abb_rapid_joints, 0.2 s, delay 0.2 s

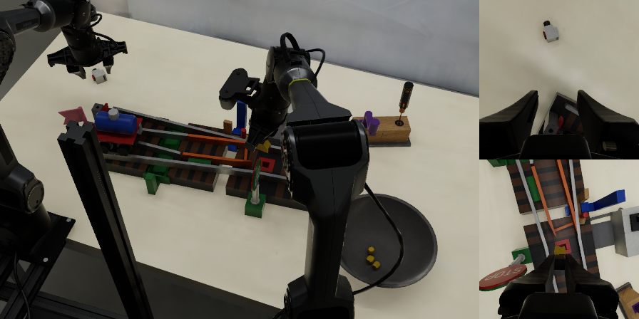R joints 26 99 -72 11 55 -61, 311 -69 159, 13 23 -96, 99 -8 11, 12. L joints 3 95 -64 9 47 -35, 354 349 134, 28 15 -95, 59 -81 4, 49. Camera -360 -317 960, 57 25 -78, 40 -92 0
T_ROB_R: MoveAbsJ [26.5,98.9,-72.2,11.1,54.5,-61.3], vmax, fine, tool0;
T_ROB_R: g_MoveTo 12.2;
T_ROB_L: MoveAbsJ [3.0,95.4,-63.9,9.4,47.5,-35.4], vmax, fine, tool0;
T_ROB_L: g_MoveTo 49.0;

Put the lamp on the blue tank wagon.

T_ROB_R: MoveAbsJ [34.4,104.3,-77.5,11.6,55.0,-57.3], vmax, fine, tool0;
T_ROB_R: g_MoveTo 0.0;
T_ROB_L: MoveAbsJ [7.5,108.4,-77.3,7.5,52.9,-36.6], vmax, fine, tool0;
T_ROB_L: g_MoveTo 54.7;
